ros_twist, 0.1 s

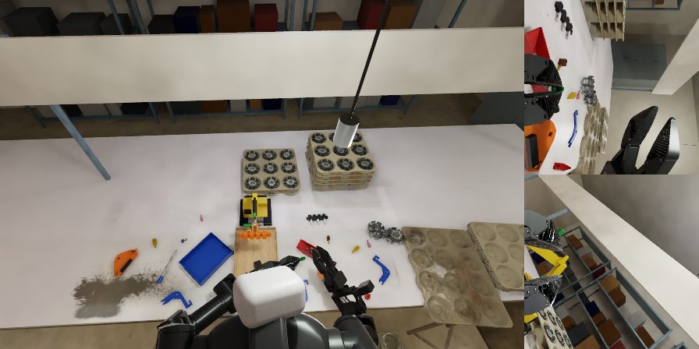R 364 -227 257, 81 46 36, 58 -64 -50, 32. L 382 -167 109, 35 -94 2, -94 -35 4, 5. Camera -57 16 1258, 64 -3 -77, -5 -100 0

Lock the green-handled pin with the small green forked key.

right_twist: {linear: {x: 0.047, y: -0.077, z: -0.067}, angular: {x: 1.07, y: 0.55, z: -0.28}}
right_gripper: {position: 0.033}
left_twist: {linear: {x: 0.000, y: 0.000, z: 0.000}, angular: {x: 0.00, y: 0.00, z: 0.00}}
left_gripper: {position: 0.000}
